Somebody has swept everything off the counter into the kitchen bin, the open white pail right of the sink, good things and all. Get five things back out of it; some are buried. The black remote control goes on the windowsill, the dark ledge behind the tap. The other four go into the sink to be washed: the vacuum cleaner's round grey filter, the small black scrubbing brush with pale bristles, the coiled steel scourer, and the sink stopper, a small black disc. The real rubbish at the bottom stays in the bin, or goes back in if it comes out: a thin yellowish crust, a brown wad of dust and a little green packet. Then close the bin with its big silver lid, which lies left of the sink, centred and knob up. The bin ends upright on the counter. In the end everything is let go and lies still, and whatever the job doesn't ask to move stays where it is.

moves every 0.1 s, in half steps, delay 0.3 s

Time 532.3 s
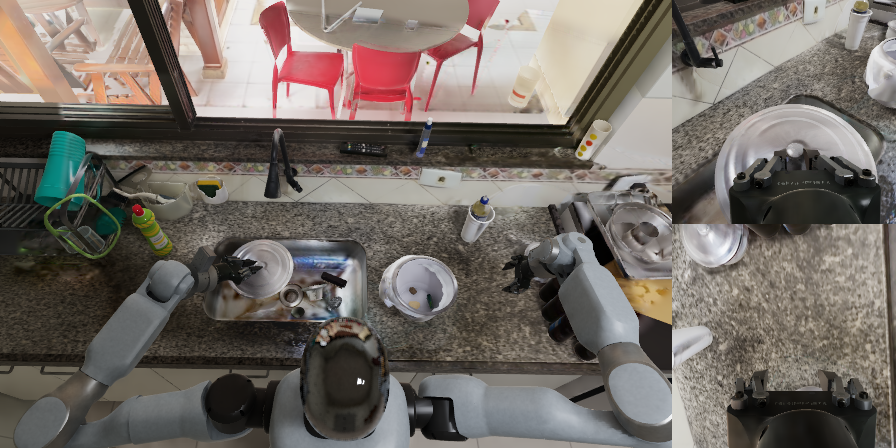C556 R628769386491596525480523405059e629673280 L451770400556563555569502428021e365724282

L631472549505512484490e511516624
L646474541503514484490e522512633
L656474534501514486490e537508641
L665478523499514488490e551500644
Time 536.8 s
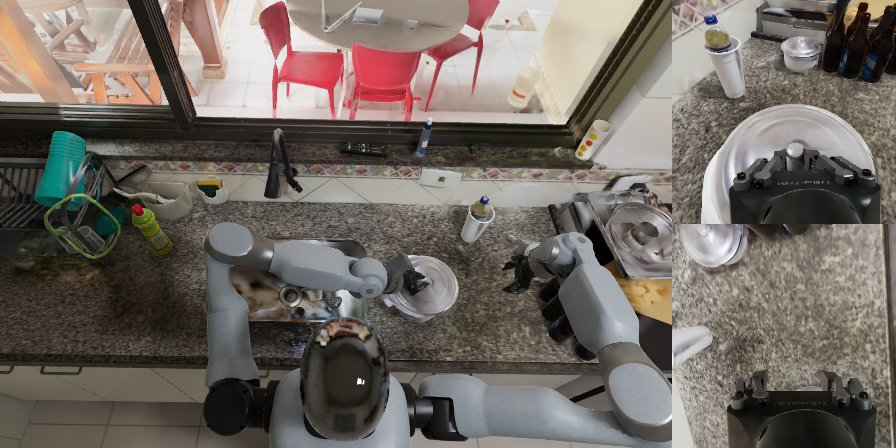C556 R628769386491596525480523405060e629673280 L577782392568565533541503409021e437705377

L498504498
hold
hold
L498502500500500502525
L500502500500500502525
L500502500500500500521
L498500500500500500506
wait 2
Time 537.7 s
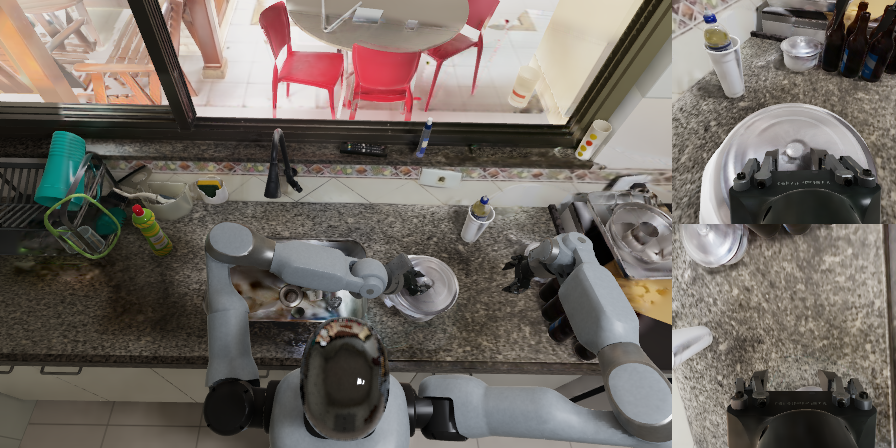C556 R628769386491596525480523405060e629673280 L577783392568565533541503409041e437705377

hold
L483468493
L469436485
L464414483
L464420479
L462422481e460432461
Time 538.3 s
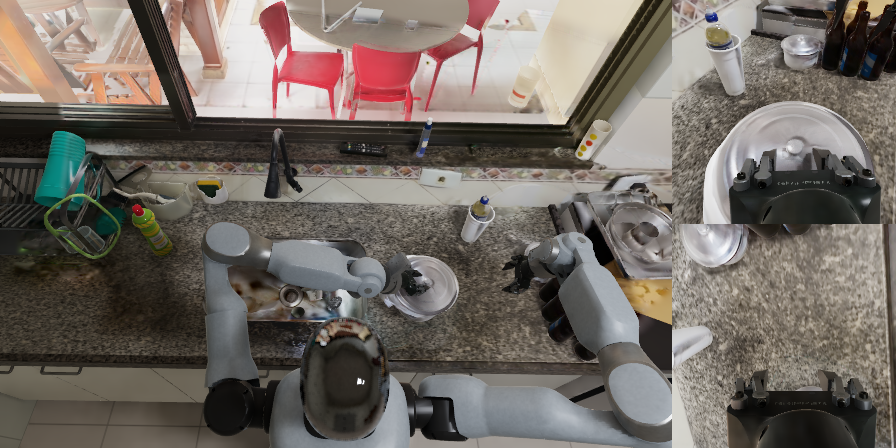C556 R628769386491596525480523405060e629673280 L574779391568566533542502409044e435702375

L464420481e462424453
L479452490
L492488497
L500504496
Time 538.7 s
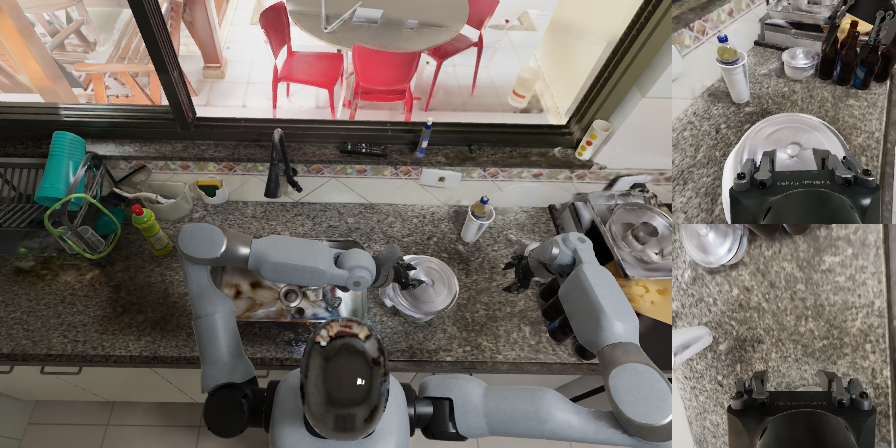C556 R628769386491596525480523405060e629673280 L568765388568566533542502409044e427693370

hold
hold
hold
hold
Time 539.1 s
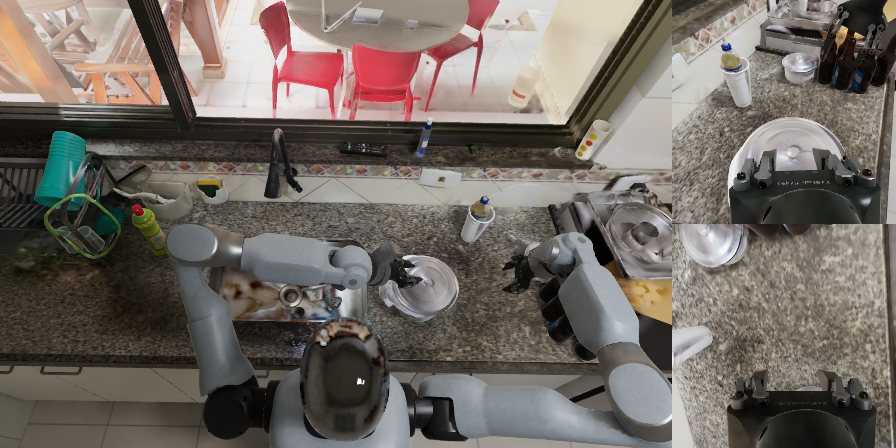C556 R628769386491596525480523405060e629673280 L565759387568565533542503409044e424688366

hold
hold
hold
hold
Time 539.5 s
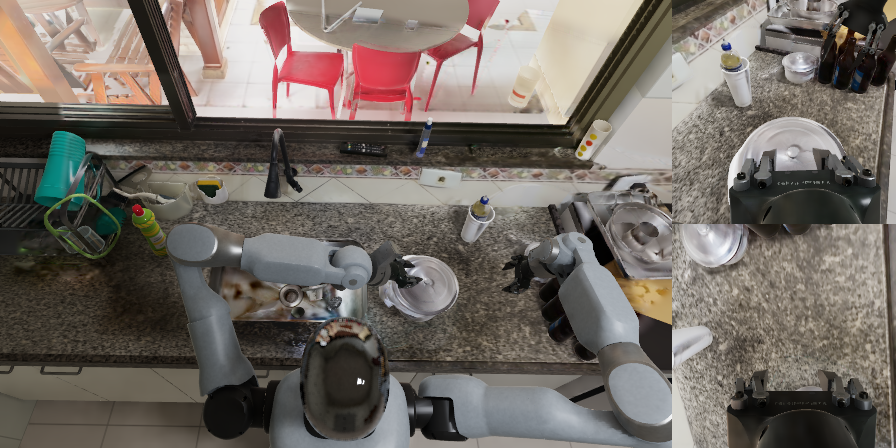C556 R628769386491596525480523405060e629673280 L565759387568565533542503409044e424688366

hold
hold
hold
hold
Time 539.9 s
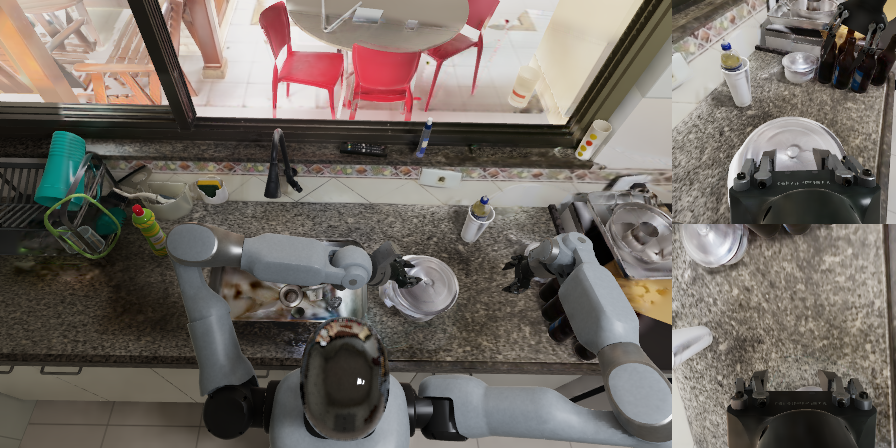C556 R628769386491596525480523405060e629673280 L565759387568565533542503409044e424688366

done
